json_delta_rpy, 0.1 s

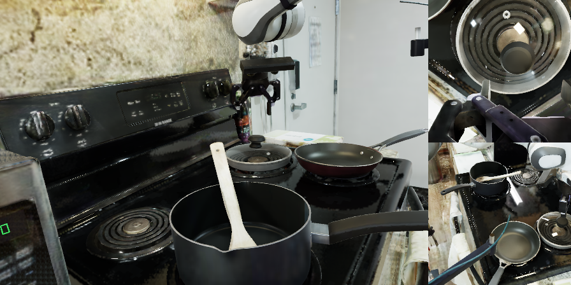R 741 -189 204, 11 -10 -99, 70 72 0, 82. Camera 301 557 364, 61 -75 -26, -79 -61 -9

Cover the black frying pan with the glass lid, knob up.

{"arm": {"position": {"x": 0.6, "y": 0.0, "z": -5.7}}}
